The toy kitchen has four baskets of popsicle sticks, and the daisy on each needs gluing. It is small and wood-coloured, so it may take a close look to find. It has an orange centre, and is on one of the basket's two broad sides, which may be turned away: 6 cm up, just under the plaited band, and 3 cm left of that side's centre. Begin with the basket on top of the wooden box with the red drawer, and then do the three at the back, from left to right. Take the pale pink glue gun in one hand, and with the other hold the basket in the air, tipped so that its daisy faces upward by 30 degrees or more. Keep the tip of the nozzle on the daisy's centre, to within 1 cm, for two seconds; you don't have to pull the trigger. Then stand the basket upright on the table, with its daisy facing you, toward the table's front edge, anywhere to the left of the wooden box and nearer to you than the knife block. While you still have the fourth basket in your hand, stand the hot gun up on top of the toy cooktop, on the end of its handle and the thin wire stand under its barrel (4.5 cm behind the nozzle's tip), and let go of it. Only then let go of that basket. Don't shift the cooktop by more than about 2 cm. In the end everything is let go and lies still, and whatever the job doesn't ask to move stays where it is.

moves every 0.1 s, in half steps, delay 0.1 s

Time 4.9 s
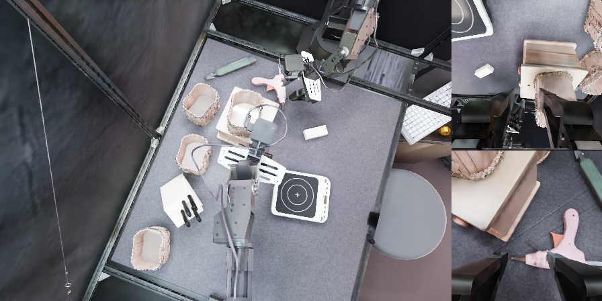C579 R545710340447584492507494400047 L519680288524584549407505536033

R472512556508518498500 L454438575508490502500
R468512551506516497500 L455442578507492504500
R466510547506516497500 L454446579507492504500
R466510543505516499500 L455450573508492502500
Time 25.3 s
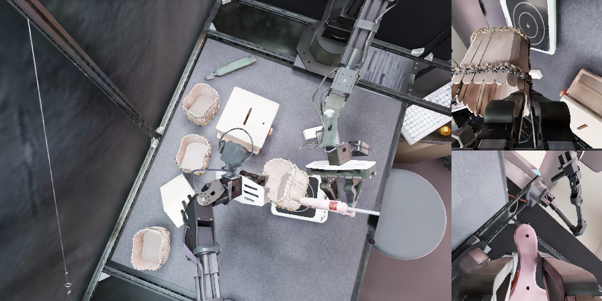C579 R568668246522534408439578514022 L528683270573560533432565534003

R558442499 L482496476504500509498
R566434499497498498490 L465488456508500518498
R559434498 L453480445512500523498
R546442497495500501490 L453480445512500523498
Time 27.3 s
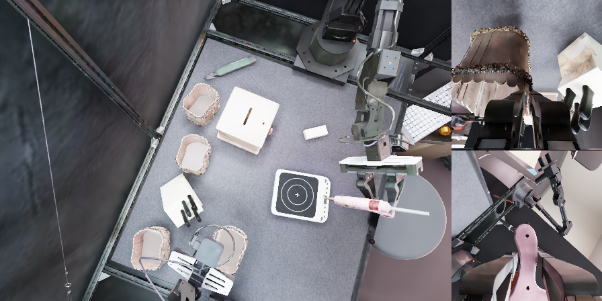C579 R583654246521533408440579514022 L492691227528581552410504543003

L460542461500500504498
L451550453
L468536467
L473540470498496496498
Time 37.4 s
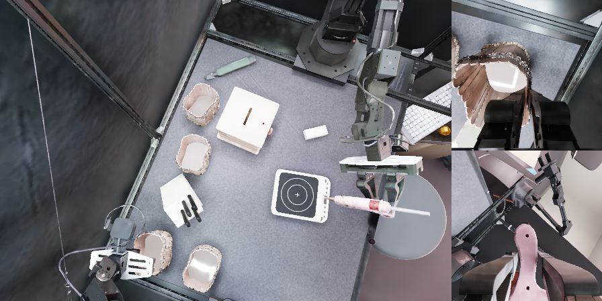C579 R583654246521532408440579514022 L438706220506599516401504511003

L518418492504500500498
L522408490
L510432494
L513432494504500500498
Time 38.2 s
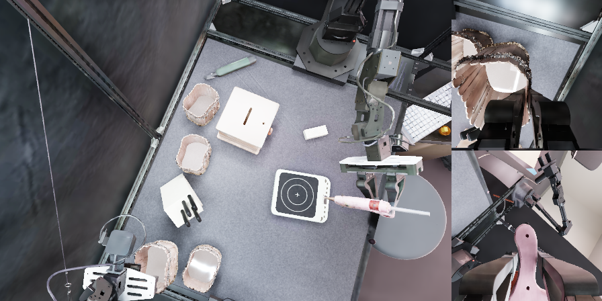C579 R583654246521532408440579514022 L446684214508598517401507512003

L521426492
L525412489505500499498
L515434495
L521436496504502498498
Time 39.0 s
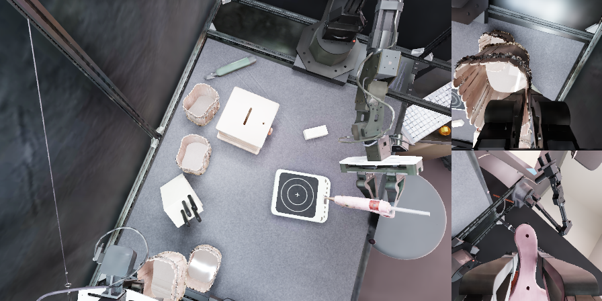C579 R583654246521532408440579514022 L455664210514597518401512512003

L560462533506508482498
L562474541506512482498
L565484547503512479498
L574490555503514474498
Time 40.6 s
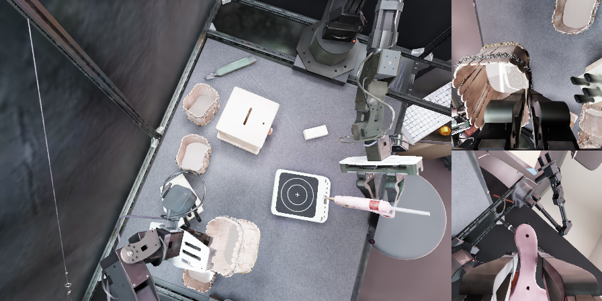C579 R583654246521532408440579514022 L494660233558581504421555528003

L555490537496516486498
L552498537499512490498
L554508543499510490498
L563514551499512490498
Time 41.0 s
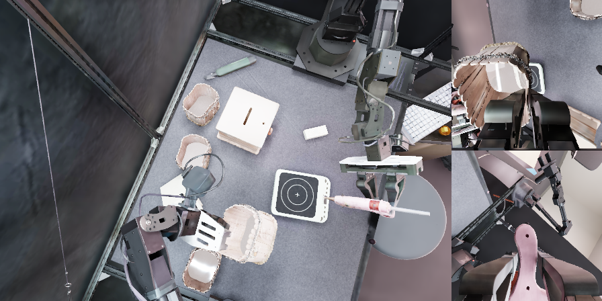C579 R583654246521532408440579514022 L502662240565576496428563530003

R494504499 L563522555500512493498
R491508499 L557530557502508497498
R487514499 L554534557504504498498
R487516499 L540518539
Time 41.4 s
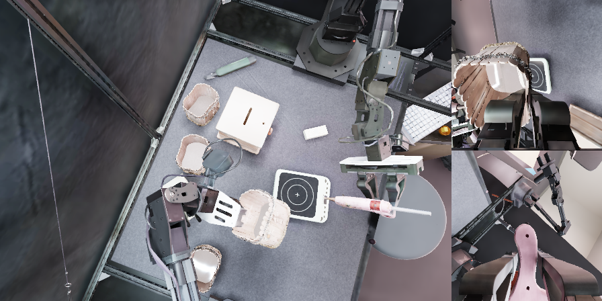C579 R583653246522531408439579512022 L511668248567574492431566531003

R480530498 L540518539505504499498
R473542496 L543522549505504499498
R467550497 L549532554
R475544499505502496490 L542518539
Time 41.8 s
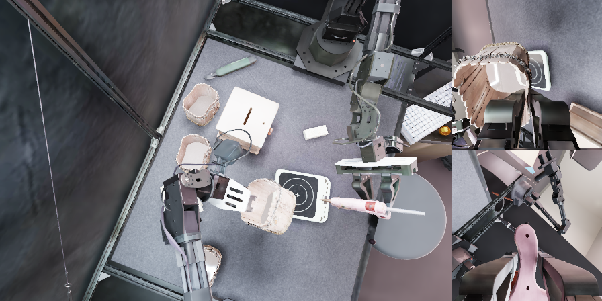C579 R580655245522531407439578511022 L517675255567574492431566531003

R478540499505502496490 L537512536
R479540500 L534510536
R477542500 L534510536
R477538500 L536506530505502499498
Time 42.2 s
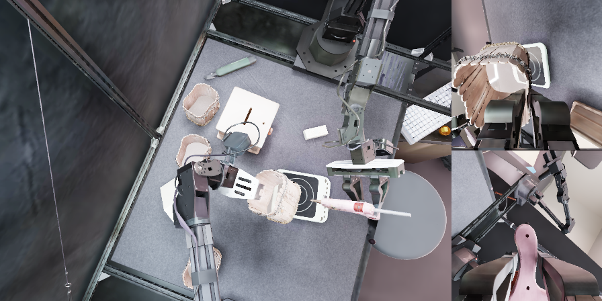C579 R577659245522531407439579512022 L521681261567574491431566531003

R482534499 L531502525505502499498
R488530500 L525496521505502499498
R490528501 L522494518505502499498
R489528503 L520492517505504499498
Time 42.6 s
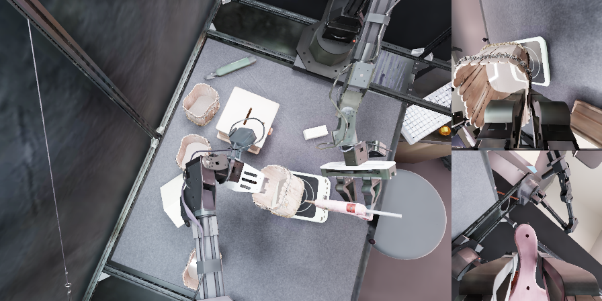C579 R574661245521531407440579512022 L524684264567574492431565531003

R487528502 L520492517505504499498
R486528501 L523492516505504499498
R487528502 L522492518506502497498
R490526501 L520488514505502496498
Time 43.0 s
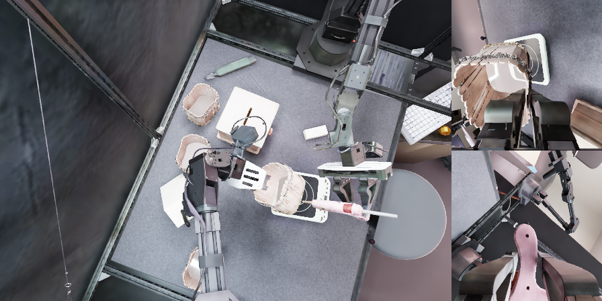C579 R573662244521531407440579512022 L526686266566574491431565531003

R492522502 L517484510505502499498
R496522502 L515482506505504499498
R496520502 L515482506505504499498
R495522504 L513482505505504499498
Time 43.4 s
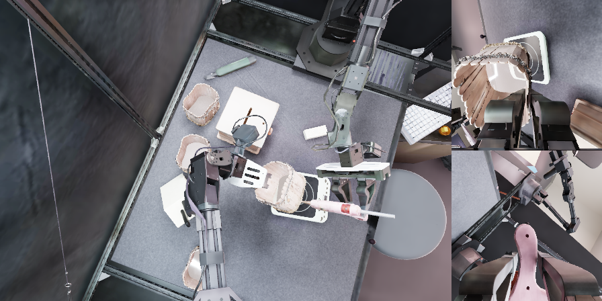C579 R573663244521531407440579512022 L526687267567574492431566531003

R496516502 L513482505505504499498
R497510501 L511484504
L509488501
L503492499
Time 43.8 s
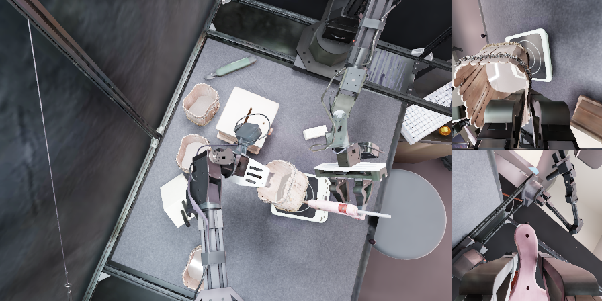C579 R572665245521532408440579514022 L528685268567574492432565533003

L500494500
L500494500
L500494500
L500494500
L500494500
L499496502
hold
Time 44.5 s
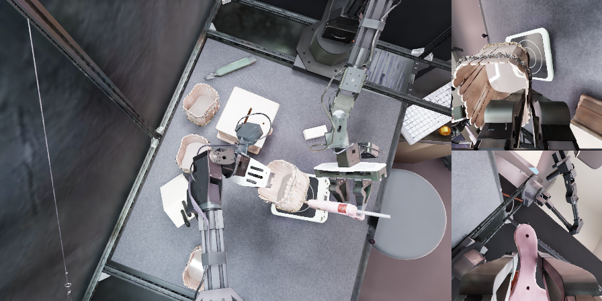C579 R572665245522532408440579514022 L528685268567574492432565533003

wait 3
R497502501
R495506501
R490510501
R487514502
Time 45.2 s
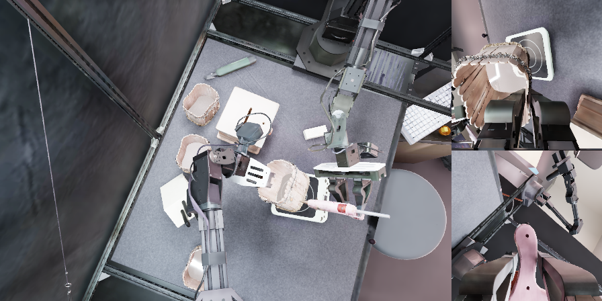C579 R572666245522532408440579513022 L528685268567574492432565534003

R485514503
R489512503
R490510501
R490510501
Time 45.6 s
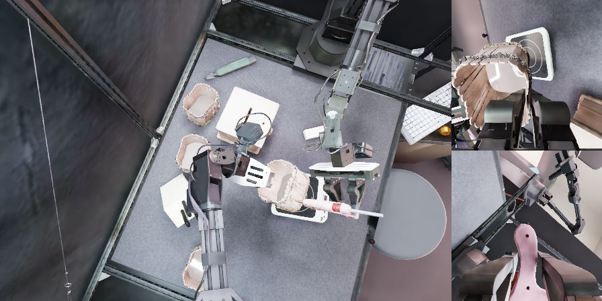C579 R570668245522532408440579513022 L528684268567574492432565534003

R495508501
R496506500
R497504501
hold
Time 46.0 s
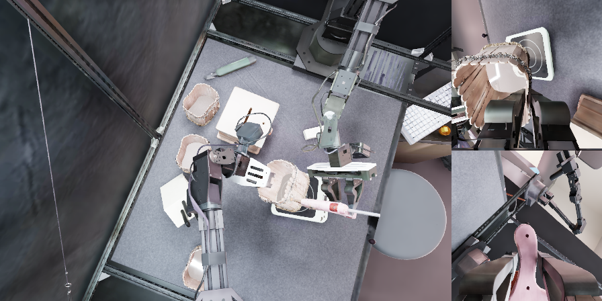C579 R569669245522532408440579513022 L528684268567574492432565534003

hold
hold
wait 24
R507490500
R518482501
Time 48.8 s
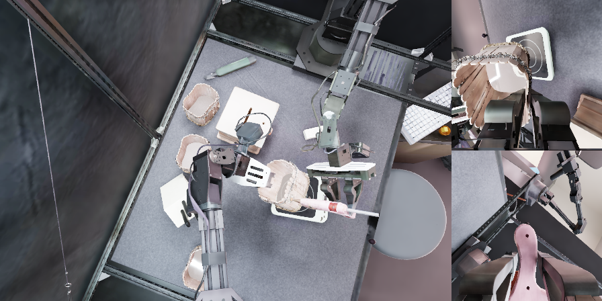C579 R568669246521532408440579514022 L528684268567574492432565534003

R538460502 L495506501501500505498
R556436503 L488514505504500509498
R571422502495496501490 L473528507508500521498
R571416502495496501490 L461540507511500529498
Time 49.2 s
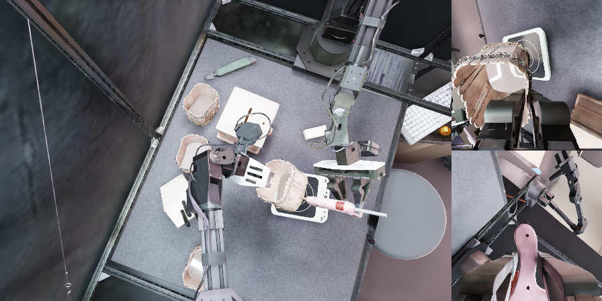C579 R573665246520534408442580517022 L526686269564576494430562534003

R556426500495496501490 L455548506514500536498
R542440499494498503490 L455552506514502539498
R524458498495498504490 L457550507515502541498
R514470499495498504490 L459550506515502541498
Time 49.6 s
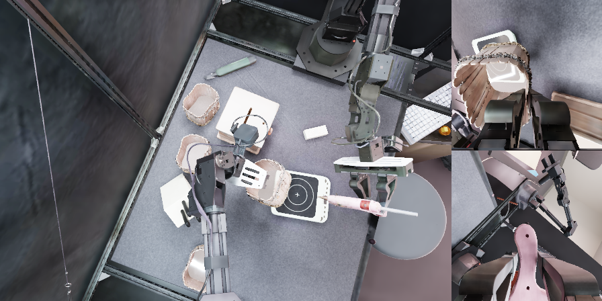C579 R581658247522534408442580516022 L519694271547588501419543539002

R510474499494498503490 L459550506517502542498
R508474498 L459548506515500541498
R508476498 L471532502509500528498
R508478498 L476528502509500524498
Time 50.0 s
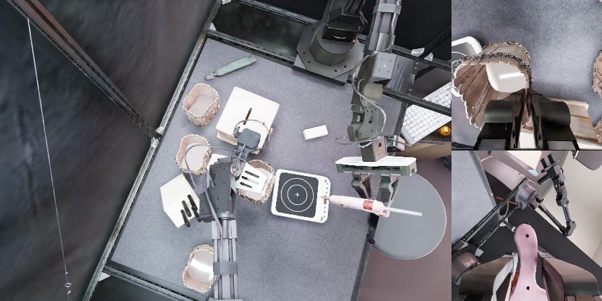C579 R582657247521534408441579515022 L513702272526596509412520543002

R508482498 L476528502507500523498
R505486499 L476530502507500523498
R503492499 L482522499504500516498
L488520497503500511498
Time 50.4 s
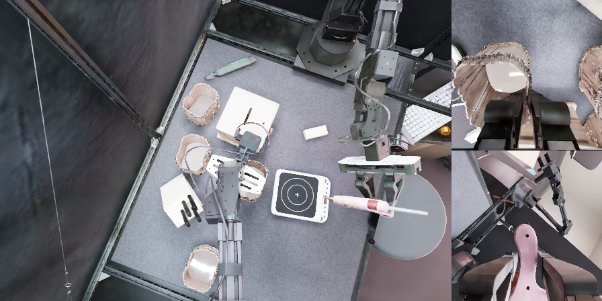C579 R583654246522532408441579514022 L509706273514598514410507543002

L489520496502500508498
L490522497500500507498
L492522498500500507498
L495522497500500507498
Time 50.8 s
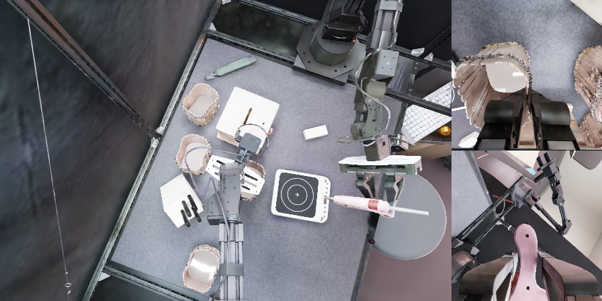C579 R583654246522532408441579513022 L507708274511598516410503544002

L496526495
L497528494
L498526492
L498522492
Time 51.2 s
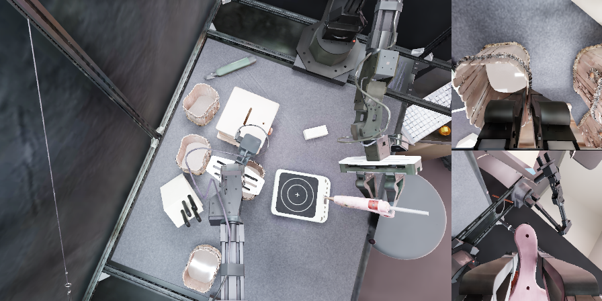C579 R583654246522532408441579513022 L507710274509598518410500544002

L500520493
L498520492
L498520492
L498520492
L499514495
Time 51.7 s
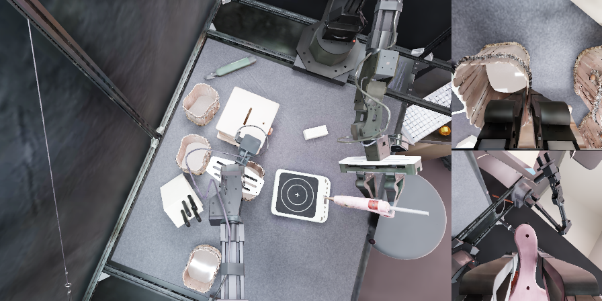C579 R583654246522532408441579513022 L507711274509598517410500544002

L499508497
L501506498
L501506498
L499504497
L501504498
L501504498
L501504498
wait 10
L501502498498500499519
L501502498498500499519
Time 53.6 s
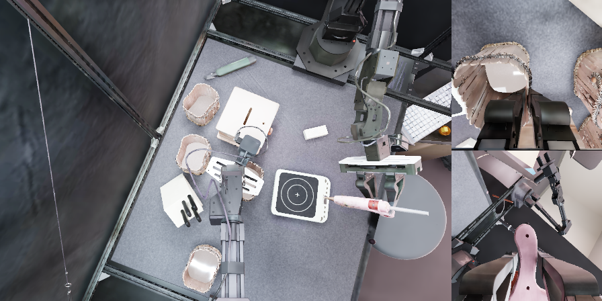C579 R583654246522532408441579513022 L507712274508598516410500543007

L501500498500500500514
L499492502
L498492503
L498490503
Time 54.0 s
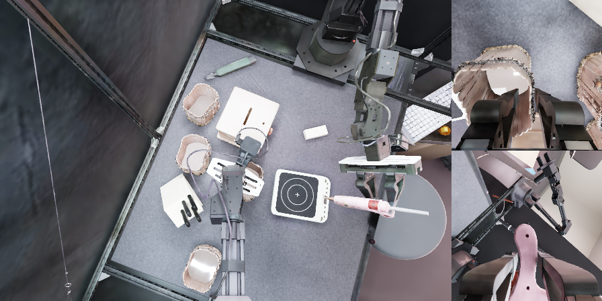C579 R583654246522532408441579513022 L507714273508599515410501544021

L498490503
L498478503
L498464503
L490442508
L482420515
L461424523
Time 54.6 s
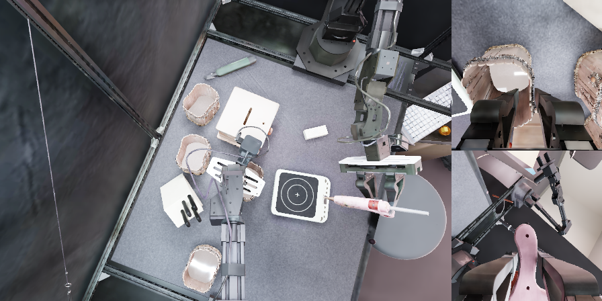C579 R583654246522532408441579513022 L507708273508599514410501544021

L435436532
L432454530503496499500
L429470530501494498500
L427484534498494499500
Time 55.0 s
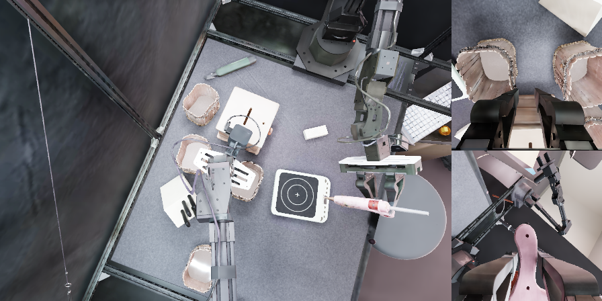C579 R583654246522532408441579513022 L499698277508598516410500544021

L419488536498494499500
L438492526
L438502526498494499511
L435508532500492500511
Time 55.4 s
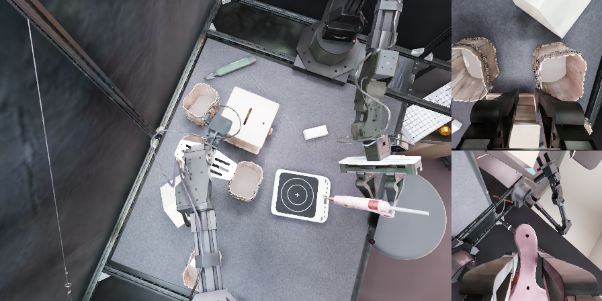C579 R583654246522532408441579513022 L488696282508599515409501541024

L421512535501488498506
L423514533501488498500
L432516530500490500500
L450514526
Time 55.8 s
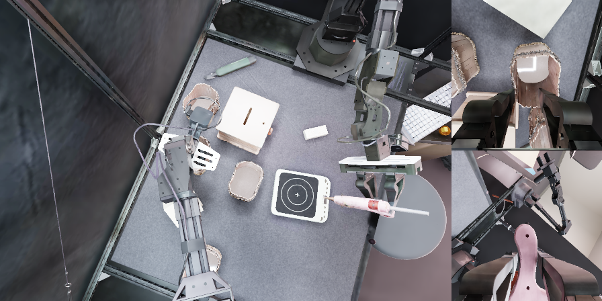C579 R583654246522532408441579513022 L477698287507599516407501536032

L459512522500496500500
L466508519
L469506514
L472506512
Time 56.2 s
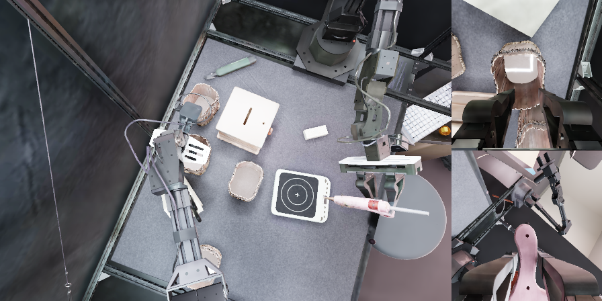C579 R583654246522532408441579513022 L471700291507599515406501534032

L475504511
L475502511
L475502511501496498500
L475502511
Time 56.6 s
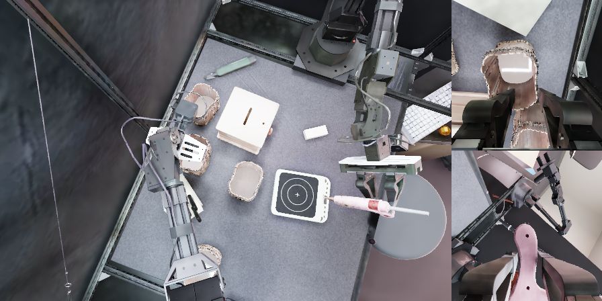C579 R583654246522532408441579513022 L469701292507599515406501534032

L479502508
L483500506
L487500502
L490498501
